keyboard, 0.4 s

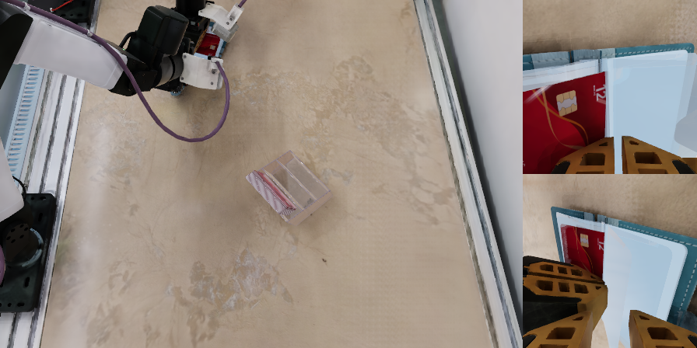R -146 715 611, 19 67 71, -18 74 -65, 21. L -142 733 651, -10 93 -36, -26 -38 -89, 0. Camera 753, 1 90 44, 100 -1 0

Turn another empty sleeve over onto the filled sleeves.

R> d3 r9 w2 k1 e5 j1 x1 L> d6 r17 w27 k9 j3
